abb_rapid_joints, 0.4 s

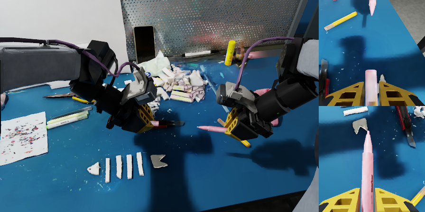R joints -18 94 68 -67 -38 -98, 291 -217 133, 15 60 -78, 98 -20 3, 11. L joints -21 111 81 -47 52 71, 325 -32 132, -14 -79 -60, -99 16 3, 11. Camera -90 -30 579, 72 -5 -69, -7 -100 0
T_ROB_R: MoveAbsJ [-18.1,94.0,68.0,-67.5,-38.4,-98.0], vmax, fine, tool0;
T_ROB_R: g_MoveTo 10.9;
T_ROB_L: MoveAbsJ [-20.7,110.6,81.0,-46.8,51.7,70.9], vmax, fine, tool0;
T_ROB_L: g_MoveTo 11.1;

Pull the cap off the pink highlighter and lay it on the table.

T_ROB_R: MoveAbsJ [-23.6,101.8,61.7,-67.2,-48.7,-111.6], vmax, fine, tool0;
T_ROB_R: g_MoveTo 0.0;
T_ROB_L: MoveAbsJ [-14.5,117.7,87.8,-56.2,46.9,83.8], vmax, fine, tool0;
T_ROB_L: g_MoveTo 0.0;
